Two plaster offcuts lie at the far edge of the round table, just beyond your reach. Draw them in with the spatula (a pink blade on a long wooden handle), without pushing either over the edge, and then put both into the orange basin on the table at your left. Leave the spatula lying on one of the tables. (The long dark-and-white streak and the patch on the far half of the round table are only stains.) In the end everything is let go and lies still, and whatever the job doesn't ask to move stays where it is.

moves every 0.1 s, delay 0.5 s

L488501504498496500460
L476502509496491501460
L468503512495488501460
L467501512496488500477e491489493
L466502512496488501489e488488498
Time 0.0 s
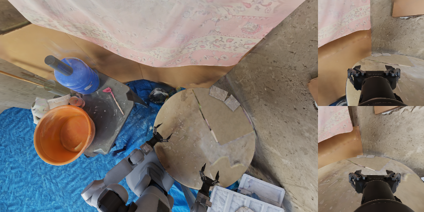C580 R598756184547528584587505450102e517730043 L518748254572522565567499426102e393728145

L468503511496488502500
L468502511495488501500
L467502511495488500500e496494496
L465501512495487501500e492494502
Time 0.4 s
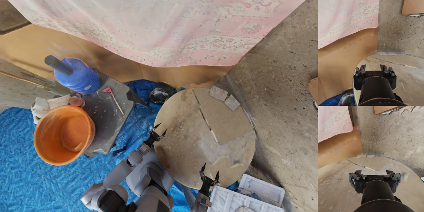C580 R598756184547528584587505450102e517730043 L508749258563527573576495436058e394727140

L467502511495487501500
L468500511495487501500
L467501512495487501500e498501505
L467499514496487500500e494501513
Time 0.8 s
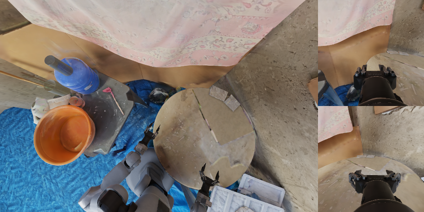C580 R598756184547528584587505450102e517730043 L496751262551532580585493448051e393724137

L468500513496487501500
L468501512495487501500
L467500513496488500500e499505512
L465500514496488501500e490500518
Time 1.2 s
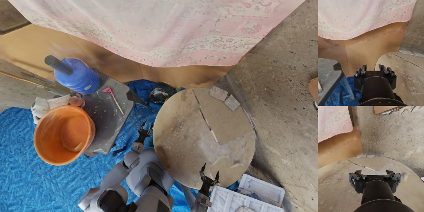C580 R598756184547528584587505450102e517730043 L480753267532541586595490469051e393724136

L466501513496490502500
L468501513497490501500
L464502513496488501500e497504516
L466503512496488501500e492501522
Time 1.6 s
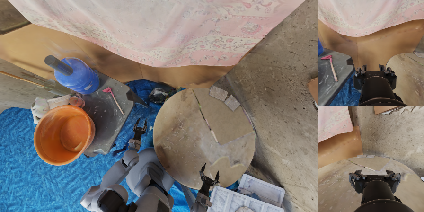C580 R598756184547528584587505450102e517730043 L466754272516547587599489488051e395727138

L466500514497488502500
L466503513495488501500
L467502513495488500500e497504524
L466502513496488500500e490498528
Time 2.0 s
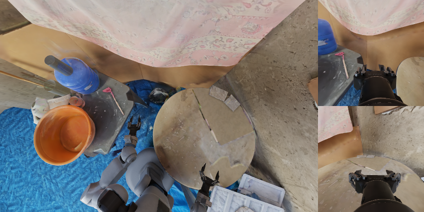C580 R598756184547528584587505450102e517730043 L452755277501553585599490505051e394728143

L466501514496488502500
L466504513495487502500
L467505513495487501500e499502528
L468512512495486501500e496498529
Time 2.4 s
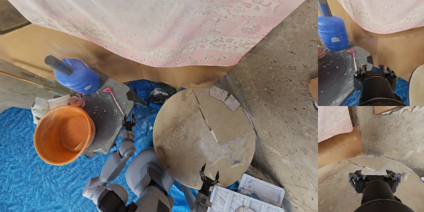C580 R598756184547528584587505450102e517730043 L439756281486559580597492522051e395731151

L469517511495486502500
L479527508497492500500
L485532506
L490538500e492494493
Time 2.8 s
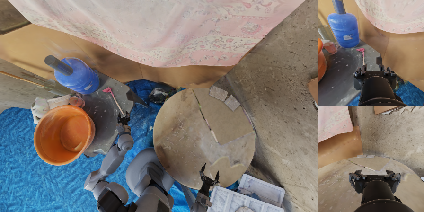C580 R598756184547528584587505450102e517730043 L425758286472564572592496540051e395733161

L495539498e495496495
L498535498
L498524498
L498520498
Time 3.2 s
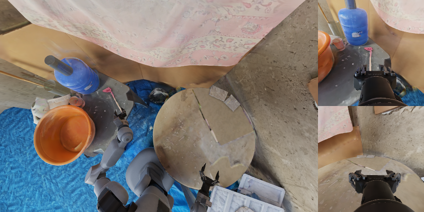C580 R598756184547528584587505450102e517730043 L415765290462566564585498553051e395734169

L499518499
L500519498e508506495
L499515499e509507495
L501512499
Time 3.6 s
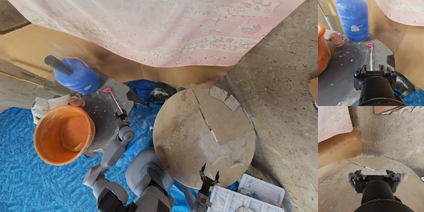C580 R598756184547528584587505450102e517730043 L413778290461567564585498553051e393733166

L500510500
L501509500
L500509500
L501509499
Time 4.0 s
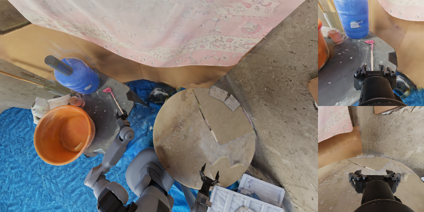C580 R598756184547528584587505450102e517730043 L413784290461567564585499553051e395733165

L501508499e507505498
L501504500e507505498
hold
hold
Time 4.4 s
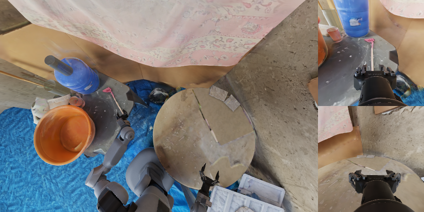C580 R598756184547528584587505450102e517730043 L413788290461567563585499553051e396734164

hold
hold
L500503501500499500500
L499506502
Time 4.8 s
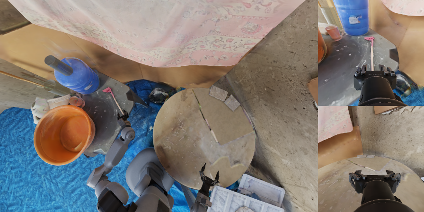C580 R598756184547528584587505450102e517730043 L413790290461567563585499553051e398735163

L500507501499499500500
L500507500
L501507500
L501507499
L502507499e506504497
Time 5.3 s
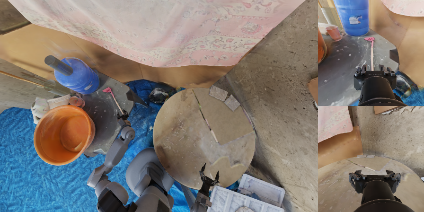C580 R598756184547528584587505450102e517730043 L413790290461567563585499553051e398736163

L502508499e506504497
L500507499
L499506500
L501507500
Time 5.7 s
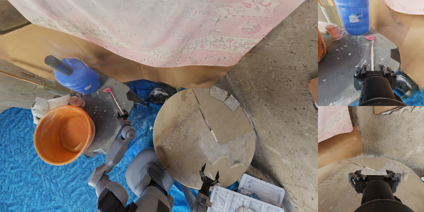C580 R598756184547528584587505450102e517730043 L412793291460567562584499554051e399737164

L502507499
L502507499
L501507500
L501507500
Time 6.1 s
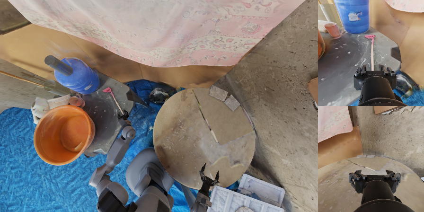C580 R598756184547528584587505450102e517730043 L412796291460567562584499554051e400737163

L501507499
L501510498
L500500500500500500500
L500500500
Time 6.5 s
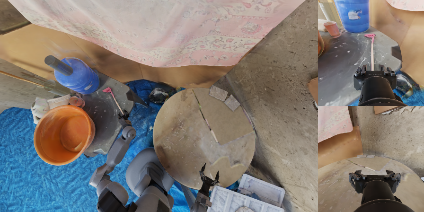C580 R598756184547528584587505450102e517730043 L412798291460567562584499554051e401738163

hold
hold
hold
L500501500500500500460
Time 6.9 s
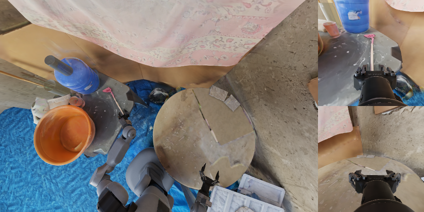C580 R598756184547528584587505450102e517730043 L412798292460566564584499554051e401738163

L500501499500500500460
L500501499500500500461
L500501499500500500479
L500501499500500500489
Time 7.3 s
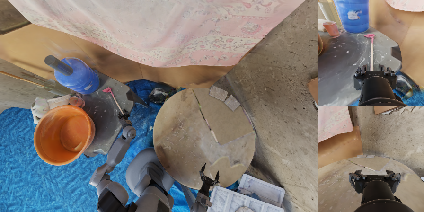C580 R598756184547528584587505450102e517730043 L412798292460566563584499554051e401738163

L500501499500500500489
L500501499500500500489
L500489499
L500478499
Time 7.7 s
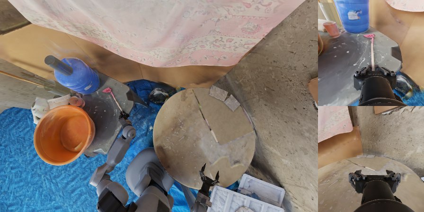C580 R598756184547528584587505450102e517730043 L412798292460566563584499554012e401738164

L500457503
L500443504
L507437504
L514439502
L513461504
L505482505
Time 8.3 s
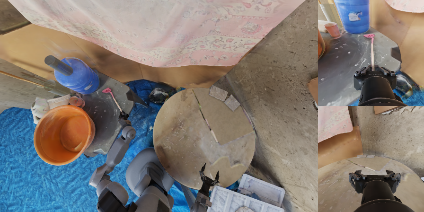C580 R598756184547529584587505450102e517730043 L412794291460567562584500554012e400737163

L499497501
L499497501
L499497501
L499497501
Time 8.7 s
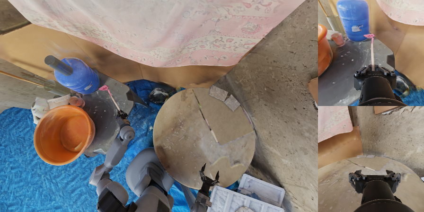C580 R598756184547529584587505450102e517730043 L415773291460567562584500554012e400737166

L500498501
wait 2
R507498492 L513492499501504496490
R513496483500502500500 L527485497501507491490
R511497486 L520487497501505494490
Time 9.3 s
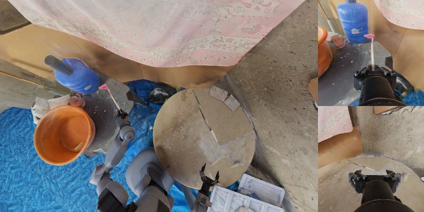C580 R598756184547529584587505450102e517730043 L416771291460566563584499554012e401738167

R509497488e508491489 L521492497501504495490e486490503
R511496486500502500500e510490487 L530496494500506493490e484489504
R514496483 L534495494500507493490
R512496484500502500500 L536495494501507492490
R513496483 L538495494501507491490e493495502
R512496483500502499500 L537495493500507492490e490493505
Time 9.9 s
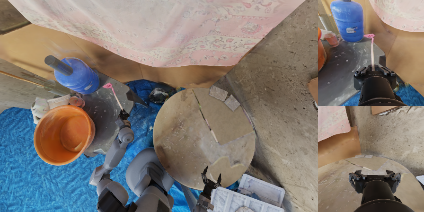C580 R601755180548529583586505449102e517728040 L424766291471569566587490549012e400737166

R513496483 L535495494500507493490
R513496483500502500500 L537496494501507492490
R514496483 L536495494501506492490
R513496483499502500500 L537495493500506492490e496497505
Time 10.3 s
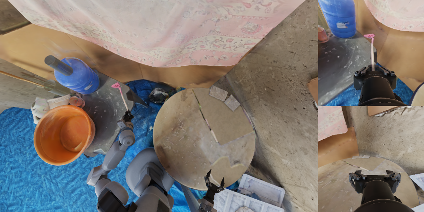C580 R606753173550529582584505446102e519724036 L437764289484571569589480541012e397735167

R513496483 L538495494501507491490e495496507
R512496484500502500500 L535495494501507492490
R513496483 L534498492500506492490
R513497482500502500500 L537495494500507492490
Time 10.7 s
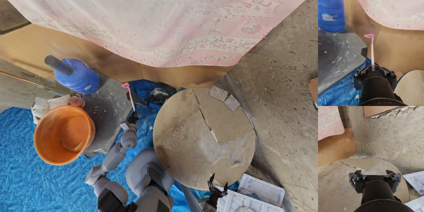C580 R611752167552528580583505444102e518721034 L451762287499571570590470532012e395734168

R514497482 L537495494500507492490
R513497483499502500500 L537495494501506492490
R514497482499503499500 L538496493500506491490
R513497483 L536496493500507492490e502501506
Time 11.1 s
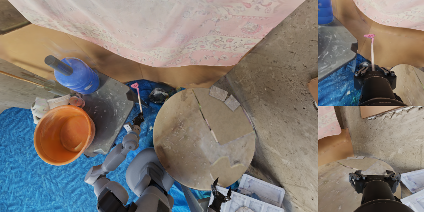C580 R616750160554528579581505442102e518719032 L466760284513570571588459523012e395734169

R508499490 L535496495500505493490e505503510
R503500496 L536497494499504494490
L537496494498504494490
L536496494497503494490
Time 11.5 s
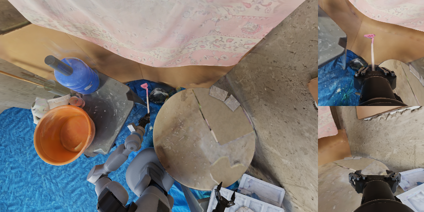C580 R621748154556529578580505440102e517717031 L479758283526567570585450516012e397735170

L536496494497502494490
L536496493497502494490
L536496493497503494490
L537496494497503495490
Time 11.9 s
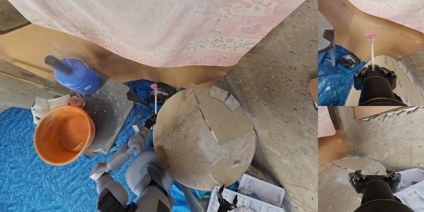C580 R624748150558529576579504439102e517716030 L496755280539563567580441509012e401738174

L535497494497502495490
L536496493497502494490
L536497493497502495490
L537496494497503495490
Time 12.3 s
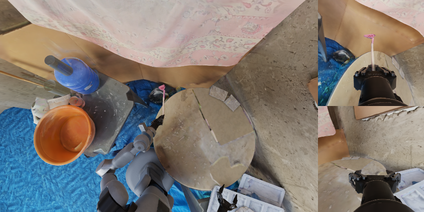C580 R624748150558529576579504439102e517716030 L510753278547562563575435509012e409742178

L536497494497503495490
L536497494497502494490
L537497493497502494490
L536497493498502495490
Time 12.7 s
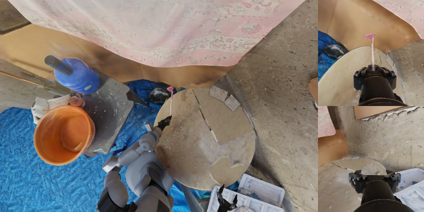C580 R624748150558529576579504439102e517716030 L522751276553561560571430509012e417745182

L537497494498503495490e515500514
L537498493497503495490e512498517
L535498495497502495490
L537498493497503495490
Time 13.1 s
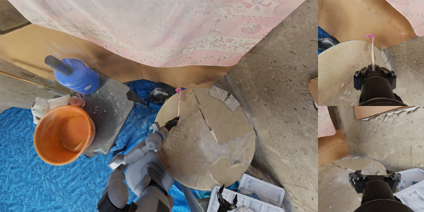C580 R624748150558529577579504439102e517716030 L537749274559559555565425509012e426747185

L536498493497503495490
L536498494497502495490e512497515
L537498493497502494490e510495518
L535499494498503495490
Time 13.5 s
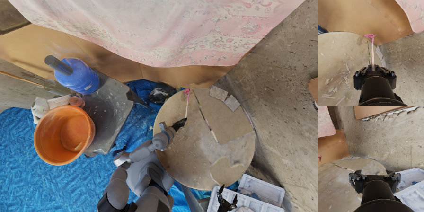C580 R624748150558529577579504439102e517716030 L553747272566555551559420510012e435748190

L535501493498503496490
L537499493497502495490
L536499494497502495490e513494516
L536500494497503495490e510492520
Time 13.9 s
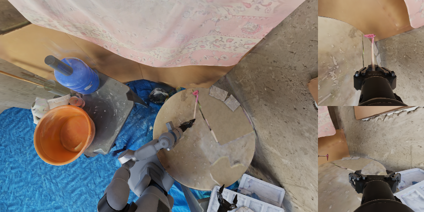C580 R624748150558529577579504439102e517716030 L566745269571552547553416512012e441748193

L535501495498503496490
L535501493498502496490
L536501493497502495490e516493512
L536501494497502495490e514491516
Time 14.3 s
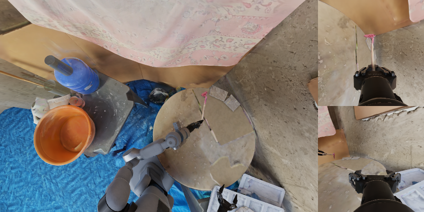C580 R624748150558529577579504439102e517716030 L580743267576548543547413512012e449747196

L534502496498502496490
L535502493497503495490
L536502493497503495490e518491511
L535502495498502496490e517489515
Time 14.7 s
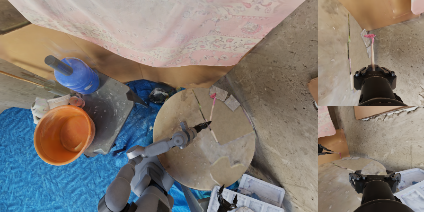C580 R624748150558529577579504439102e517716030 L597742264582542538540409514012e456745202

L535502496498502496490
L536503494497502495490
L535504494497502496490e520488510
L533507499497502496490e519484516
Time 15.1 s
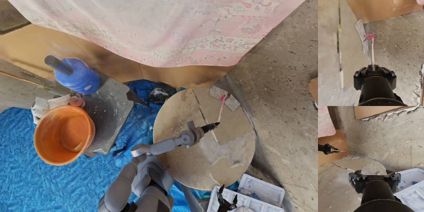C580 R624748150558529577579504439102e517716030 L611741262587537534533407517012e464742206

L530508507499502497490
L519511506
L513510507
L512509510e507486515
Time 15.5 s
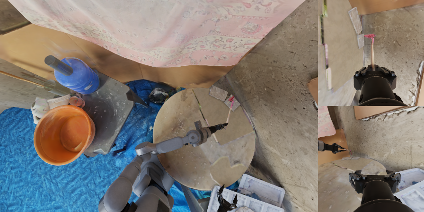C580 R624748150558529577579504439102e517716030 L624740261590531531527405518012e471739208

L512508510e506484518
L508508511
L506508507
L506506505
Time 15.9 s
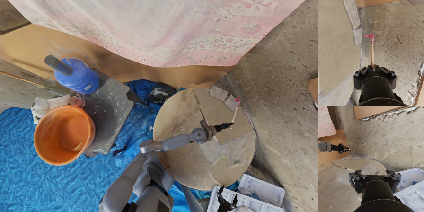C580 R624748150558529577579504439102e517716030 L636742262592528528523405520012e479733213

L506504503e503490510
L506504504e502488512
L505504506
L504505505
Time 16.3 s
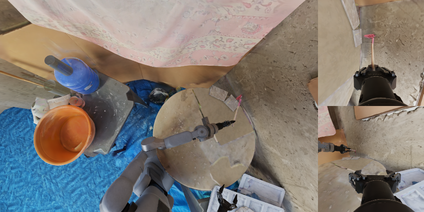C580 R624748150558529577579504439102e517716030 L639743266592528528523405520012e482728218

L503503501
L502502499e500497504
L501501499e499497504
hold
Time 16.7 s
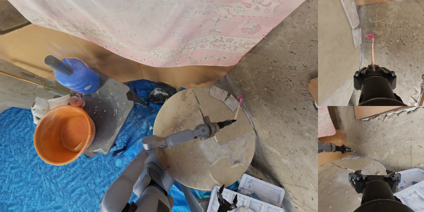C580 R624748150558529577579504439102e517716030 L642745268592528528523405521012e484725221

hold
hold
hold
hold
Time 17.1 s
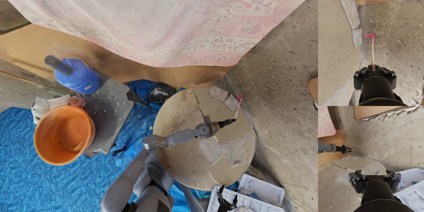C580 R624748150558529577579504439102e517716030 L643746269592528527523405521012e485724221

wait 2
L501506507500501499490
L503512515500502499490
L501520518499502501490
L501520516
L500521509
L500522503e505495502
L498515497e498497504
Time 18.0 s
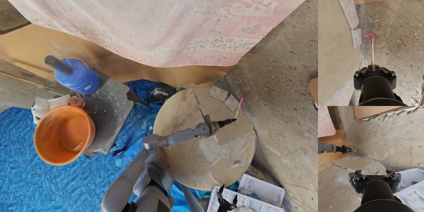C580 R624748150558529577579504439102e517716030 L643746269593527527522404520012e485723222

L495506496
L494499493
L493501486
L492502483
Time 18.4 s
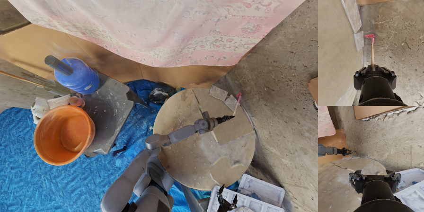C580 R624748150558529577579504439102e517716030 L644754275593527525522405520012e488720222

L492501482
L492501475500499500490e483509501
L490501471500498500490e481510500
L491501466500499500490
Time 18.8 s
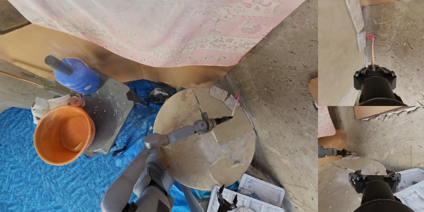C580 R624748150558529577579504439102e517716030 L642756274593528525523405520012e486720224

L491502468499499500490
L492502472499499500490
L495502483
L496502486
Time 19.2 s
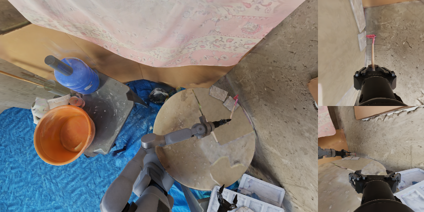C580 R624748150558529577579504439102e517716030 L638756268592528528522405520012e480724224

L495503488500499500490e494500503
L495504486e495500503
L497503486
L497501489499500501490
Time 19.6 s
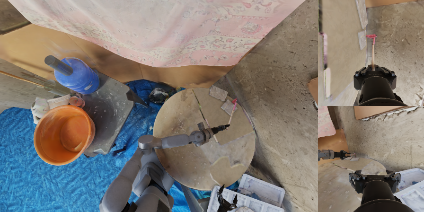C580 R624748150558529577579504439102e517716030 L635755258591527531521405521012e475728222

L497503489
L496503489500499500490
L496504490
L498504492e498499502
